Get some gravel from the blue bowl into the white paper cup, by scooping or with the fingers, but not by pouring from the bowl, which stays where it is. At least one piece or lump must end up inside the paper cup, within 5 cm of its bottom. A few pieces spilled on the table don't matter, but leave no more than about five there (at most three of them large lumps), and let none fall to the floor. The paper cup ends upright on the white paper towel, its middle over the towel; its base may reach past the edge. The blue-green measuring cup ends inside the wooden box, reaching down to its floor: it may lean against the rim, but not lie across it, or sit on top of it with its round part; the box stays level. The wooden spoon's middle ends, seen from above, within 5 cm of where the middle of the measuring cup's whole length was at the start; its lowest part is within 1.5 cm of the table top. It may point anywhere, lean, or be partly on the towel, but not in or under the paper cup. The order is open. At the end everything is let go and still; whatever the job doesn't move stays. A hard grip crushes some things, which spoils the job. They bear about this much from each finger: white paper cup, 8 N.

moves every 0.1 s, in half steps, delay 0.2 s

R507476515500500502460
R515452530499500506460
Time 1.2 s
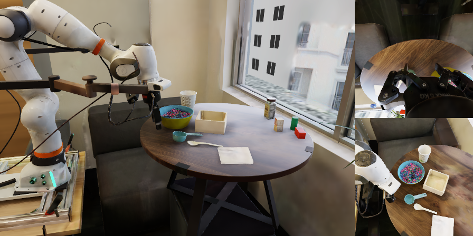C523 R477627526514599503475501597085e357520512

R535442574499502510460
R553440612499504514463
R568452642498504518472
R579466657498504520481
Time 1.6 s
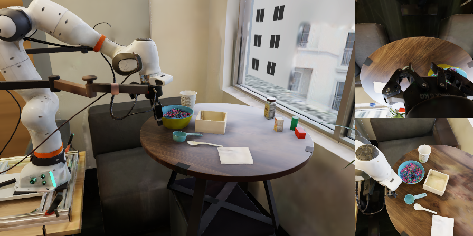C523 R480620533513599502474501597054e360520513

R581476651498504520490
R582480641498506520500
R569484612500506518500
R557486588501506514500
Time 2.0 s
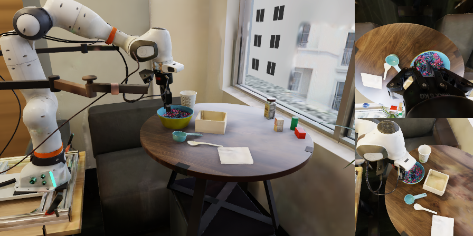C523 R489615555506600500474502597035e373521518

R539490554501506512500
R521492530501506508500
R509492515501504506500
R501492508501504506500
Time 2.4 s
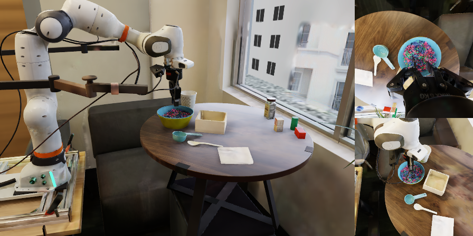C523 R496615565502600499475501597035e384523523

R497490508501504506500
R497492508501504506500
R499494508
R501498506
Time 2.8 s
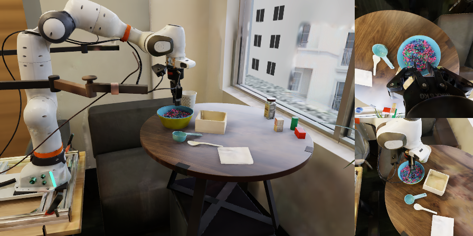C523 R496614566501600500476501597035e386524523

hold
hold
hold
hold
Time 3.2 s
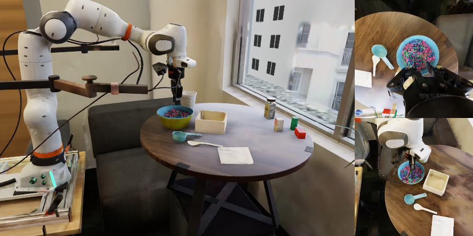C523 R497613566499600500477500597035e387524524

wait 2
R497522494
R495544489
R495568489
R499584490
R501582490
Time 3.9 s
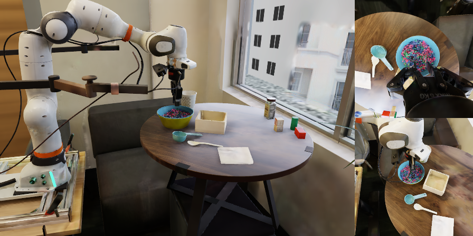C523 R496617566498600500477500597035e388525524

R501574490
R503556490
R503544490503500494500
R501528490501500494500
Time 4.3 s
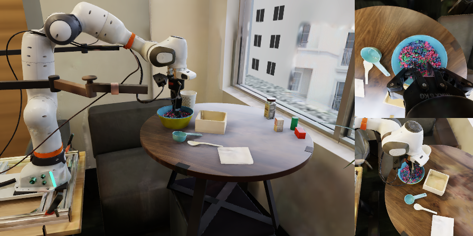C523 R496628566497600499477500597035e390525525

R497522490
R497520490500500496465
R497518490500500496465
R497518490500500496469
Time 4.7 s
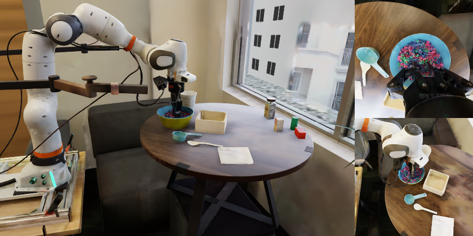C523 R496629566498600500477500597031e391526525

R495518489500500496478
R495516489500500496487
R495508489500500498487
R495502489500500498487
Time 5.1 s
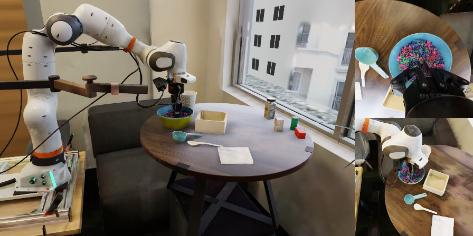C523 R496631566499600500477500597013e391526525

R497502490
R497500490
R497500492
R497500492
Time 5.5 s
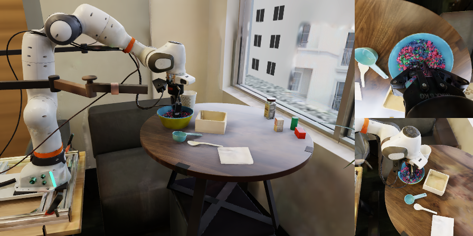C523 R496632566500600501477499597013e390525525

R497500492
R497500492
R497500492
R497500492
R497500492
R497500492
R497500492
R497500492
R497464494498502502490
R497430494498504502490
R505382513498516502490
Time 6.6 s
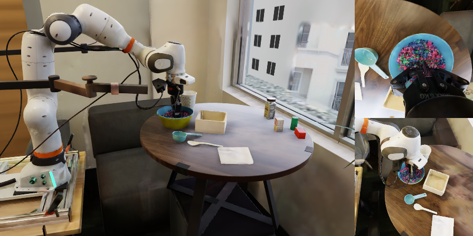C523 R496632566501600501477499597013e389525524

R516342536500528502490
R534338582500534500490
R546352619500536500490
R555380650500536502490
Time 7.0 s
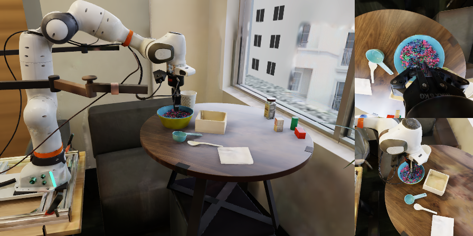C523 R497615568501600501489499599013e389525525

R568402664498536504490
R578440665497542506490
R586466662495546506490
R573512616494540503490
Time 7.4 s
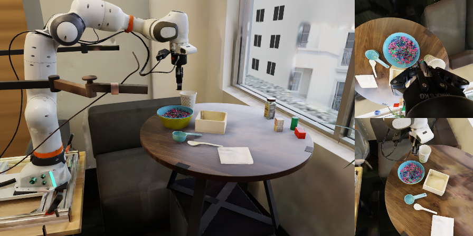C523 R502599590501600503508497600013e395529531

R559544576494532501490
R539538536494520501490
R527514515494510499490
R519488508496504498490
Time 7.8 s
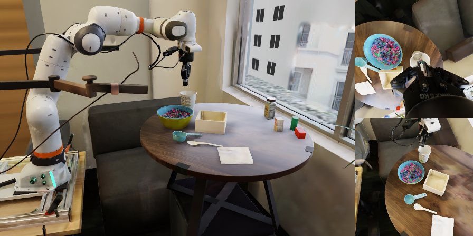C523 R509605604498600502526498597013e407537539

R516476506496502496490
R512478503496502496490
R510482503
R506488503
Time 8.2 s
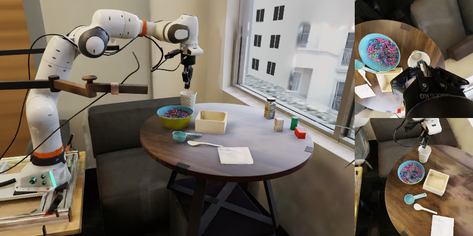C523 R511605605499600502528498596013e409539540

R504492502
R502498502
hold
hold
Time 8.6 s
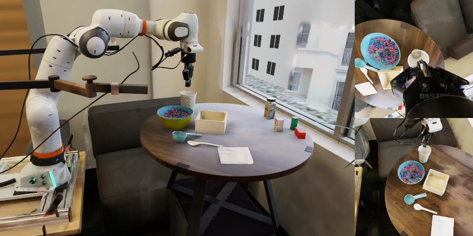C523 R511603605500600501528499596013e409540541

hold
hold
hold
hold
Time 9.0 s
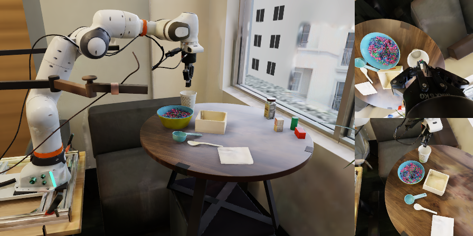C523 R512603605500600500528500596013e410540541

R499524494
R499548490
R499570490
R503582494
R500580496
R500574498
R498548498
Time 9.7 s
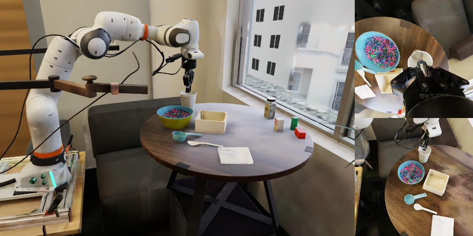C523 R512614604499600499528501596013e410541541

R498526496
R498510496502498496515
R500504496502498496515
R500502496502498496514
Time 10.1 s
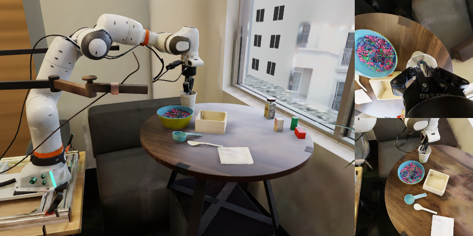C523 R512619604498600499528501596013e411541541

R500502496502498496506
R498502496
R495500493
R495498493
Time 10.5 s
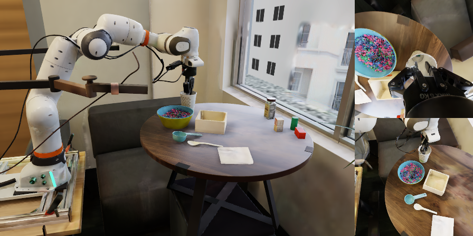C523 R512620604500600500528500596028e411541541

R494496495
R498496498
hold
hold
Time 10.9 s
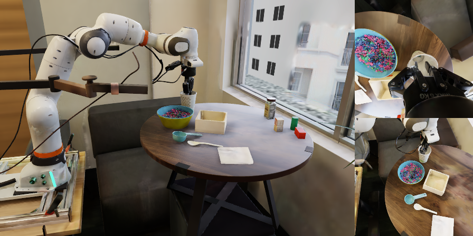C523 R512619604500600500528500596028e410540541

hold
hold
hold
hold
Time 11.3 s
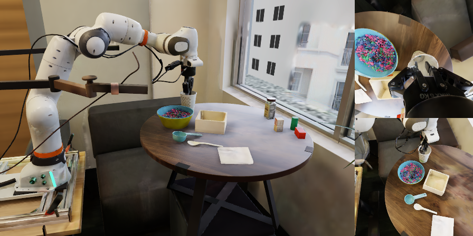C523 R511620603500600500527500596028e409540540

hold
hold
hold
hold
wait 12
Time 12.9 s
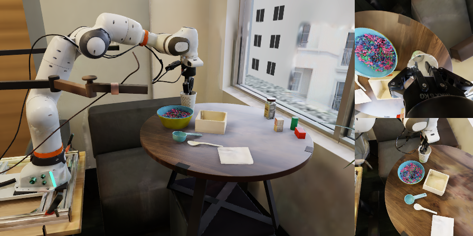C523 R512620604500600500527500596028e410540541

hold
R498470500498502498500
R498440500
R494402497490506477500
R488374497480510458500
R459378506474514441500
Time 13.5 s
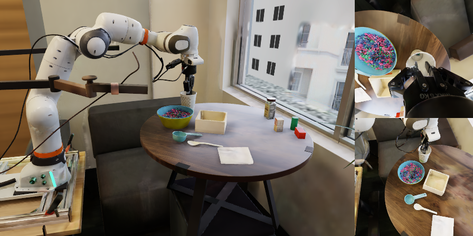C523 R514614604503600501527499596028e407538541

R430394519475516433500
R405474521475518433540
R396546514477518433540
R416602497478516435540
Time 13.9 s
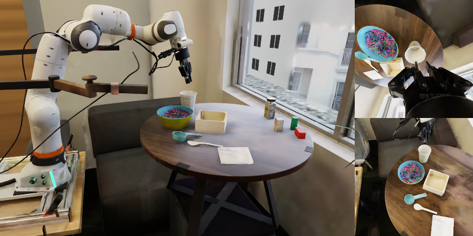C523 R510597610534593486533502594031e398533541

R439628486480514438540
R462616476485510448537
R479592474490508459528
R490552479496504476520
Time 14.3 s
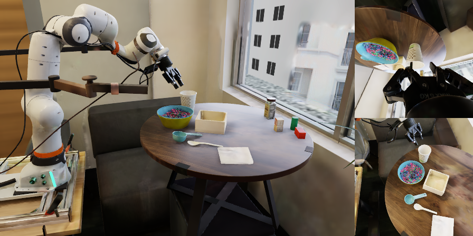C523 R500613613560574471540504591065e390529542

R495522485501502486512
R497504490503502492500
R495498489505500494500
R493498491
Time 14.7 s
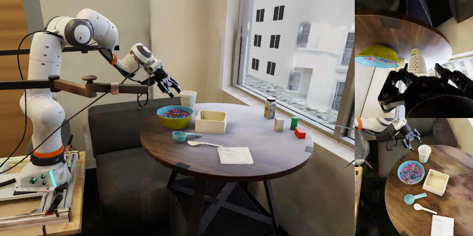C523 R500619611566568467542502591085e390530543

R493498491
R491498491
R489498491
R491496493
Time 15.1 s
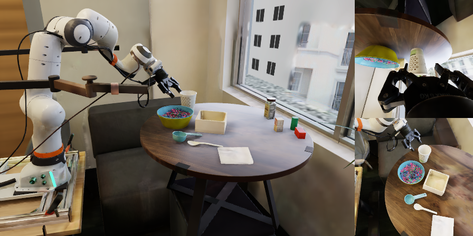C523 R500619611567567468542500591085e389530543

R494496495
hold
hold
R502502502
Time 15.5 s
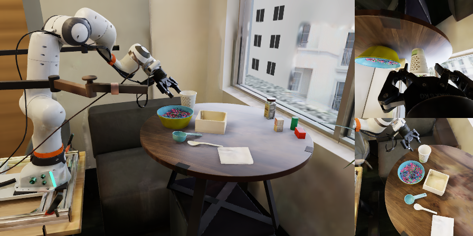C523 R498619610567567469542500591085e388529542

R504504502
R504502502
R504502502
R504502502
R504502502
R504502502
R504502502
R504502502
R504502502
R504502502
R504502502
R504500502
R504500502
hold
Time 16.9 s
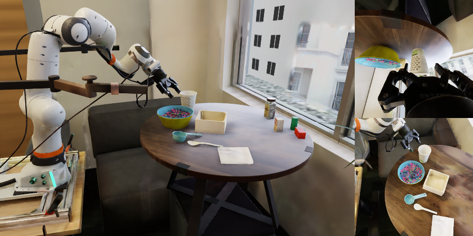C523 R498619610567567469542500591085e388529542

hold
hold
hold
hold
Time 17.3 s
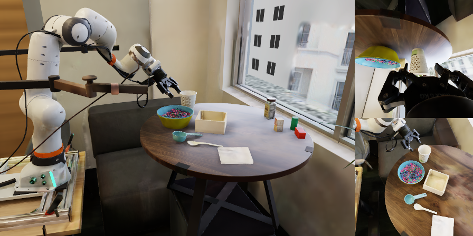C523 R499619610567567469542500591085e389529542

hold
R517514494
R535528490
R548536485
R554540483
R550532485
R543524488
R535514490
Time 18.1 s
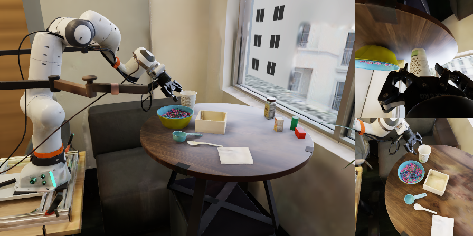C523 R506625607567567469542500591085e392531544

R529508489
R521504488
R518502486
R509500491
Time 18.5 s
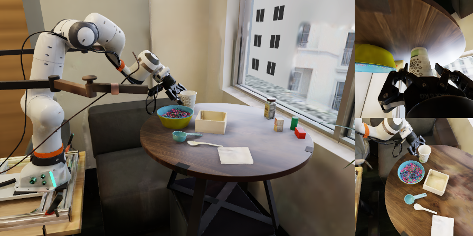C523 R511627604567567469543499590085e395533545

R505500494
hold
hold
hold
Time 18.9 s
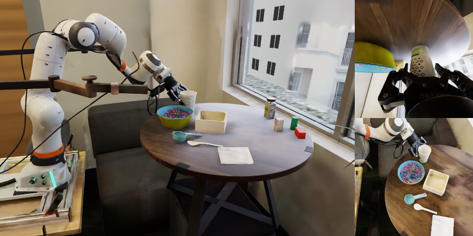C523 R513627603567567469543499590085e396533544

R498478500498498502494
R498456500498498502494
R498420496498506502500
R495392491498512502500
R498364464498524504500
R498350443499532506500
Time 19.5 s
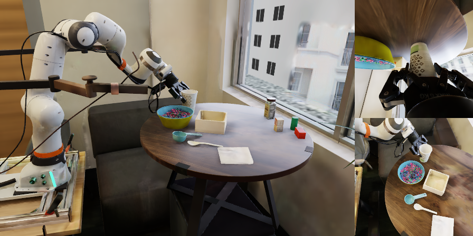C523 R515619603568566468543499590079e395532543

R509376406499538508500
R523408376501540508500
R535458349501538508500
R543494337501534508500
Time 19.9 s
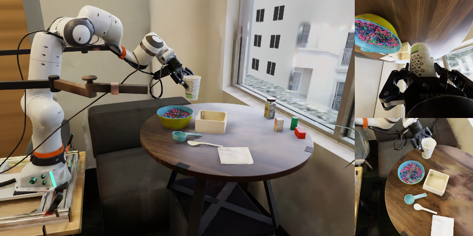C523 R519598592563565457558498581079e393530540

R541518335501532510500
R538528339501530510500
R538534343503530508500
R542538347503528508500
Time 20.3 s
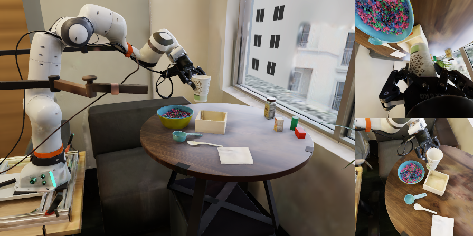C523 R529597566554564446571499570079e396530536

R543538352505528507500
R547536354505528507500
R553534357506528505500
R557532357506526505500
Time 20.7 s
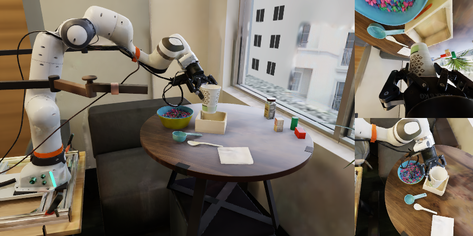C523 R537601540545564438581500558079e401532533

R561532357506526505500
R563532358506526505500
R565532358506528505500
R567532358506528505500
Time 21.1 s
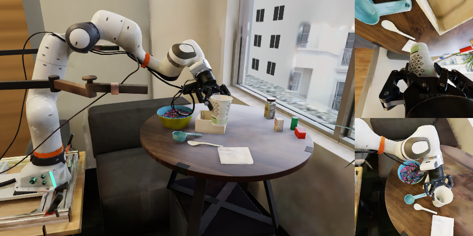C523 R545605514535564432589500546079e409536531

R562552382506526505500
R554570405506526503500
R537578451506520503500
R524574486506514503500
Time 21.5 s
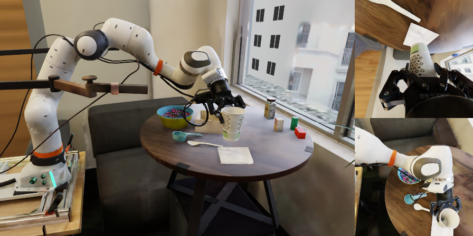C523 R553611492525565428594500533079e419544528

R511552507506508501500
R505532515506506501500
R499518512506506499500
R495512510506506499500
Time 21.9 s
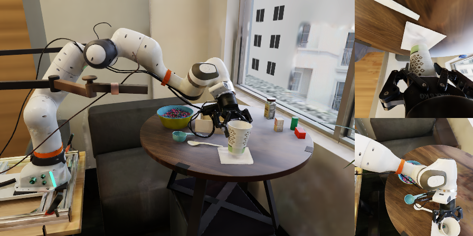C523 R556621488522565427595502530079e425550528

R493512509506506499500
R493512509506506499500
R491516509506506499500
R489518509506506499500
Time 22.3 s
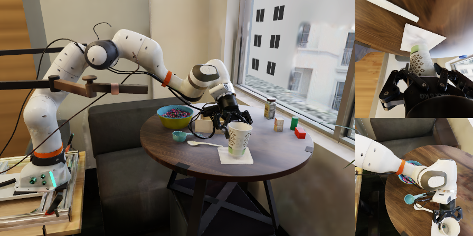C523 R556622488522565427595502530079e425551529

R485522509506506499500
R481524508506504499500
R481520508506504499506
R483514508506504499506
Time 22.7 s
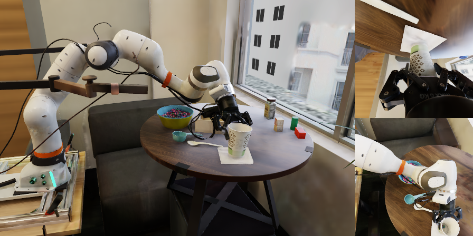C523 R556623489522565427596502530079e426551529

R483508508506504499500
R485506509504504498500
R483506508504506498500
R483506508504506498500
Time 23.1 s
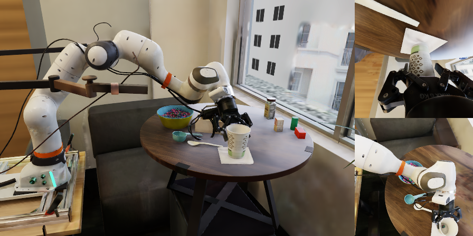C523 R556625489522566428595501530085e426551529

R485504507504504500500
R485502505
R488498503
R492496501
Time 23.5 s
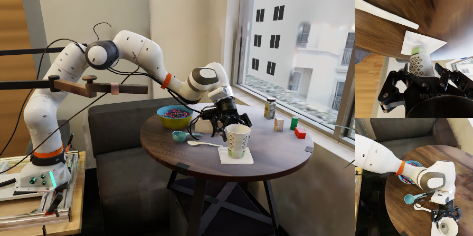C523 R555626489521566428596500528085e425551529

R494496501
hold
hold
hold
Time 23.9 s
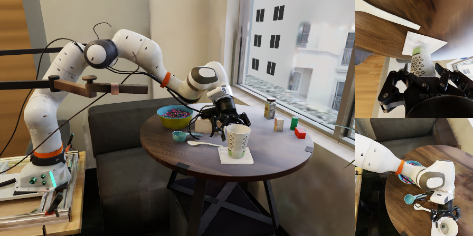C523 R554625490521567429596500528085e425550529

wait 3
R498500504
R495498508
R490496523
R484492537
R481490548502496504500
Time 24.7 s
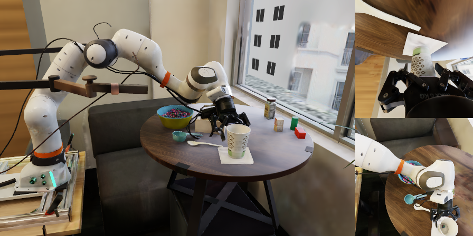C523 R554625491521567429596500528085e424550530

R478488554503492506500
R476490558506476519500
R472490557509460533500
R466490557512446543500
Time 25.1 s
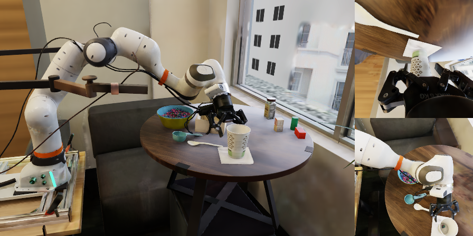C523 R552624499522568430595503532085e422548531

R462490556513436548500
R459494552515432548460
R453496549515430548460
R445500545515428550462
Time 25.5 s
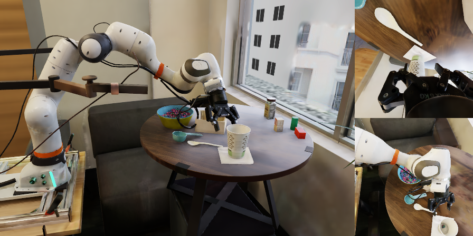C523 R547623508523576440580521557081e417542529

R441500544515428550471
R437500542515428548480
R438500540515428548489
R438500538515428548500
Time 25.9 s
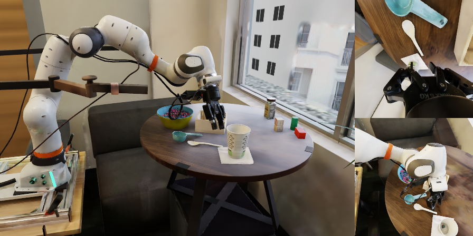C523 R538623515519586453549533581045e411537526

R436500538513430548500
R434498536513430548500
R434498538511430549500
R436496536511430549500
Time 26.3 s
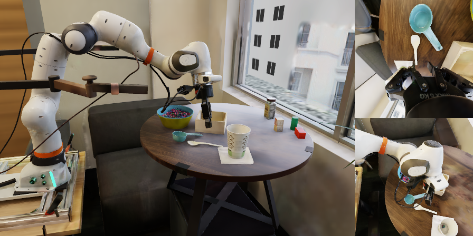C523 R529624522511593466509533594043e407533523

R438496536513430548500
R447496531512436543500
R455494526512442539500
R472492517509456531500
